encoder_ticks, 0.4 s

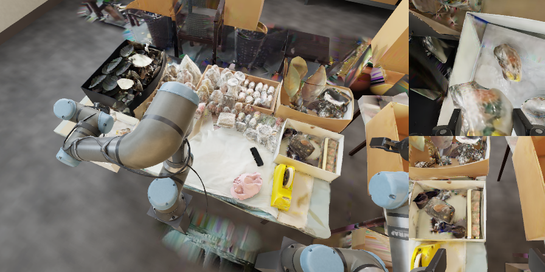R joints -72 -54 -110 -79 82 14, 376 -362 434, 48 0 -88, 3 -100 2, 87. L joints 5 -85 -126 -50 64 162, 214 755 176, 42 15 -90, -84 -30 -44, 58. Camera -156 59 1067, 47 20 -86, 40 -92 0
1231,1429,794,1150,2985,2208,87,2099,1082,615,1477,2780,3896,58

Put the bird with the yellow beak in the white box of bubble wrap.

1231,1429,794,1150,2985,2208,87,2088,1043,594,1542,2782,3883,18
